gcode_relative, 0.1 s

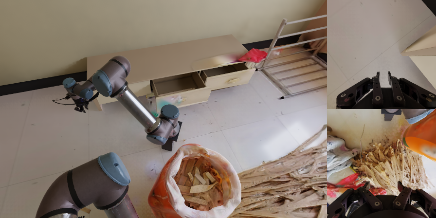R 381 -444 731, 49 1 -87, -3 100 -1, 88. L -698 363 286, -3 -1 -100, 9 100 -1, 29. Camera 139 -183 1349, -18 56 -81, 95 30 0

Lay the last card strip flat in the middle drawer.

T1 G91 G1 X0.0 Y0.0 Z0.0 A0.0 B0.0 C0.0 S87.6
T2 G91 G1 X-0.3 Y-29.8 Z-9.8 A0.0 B0.0 C0.0 S28.6
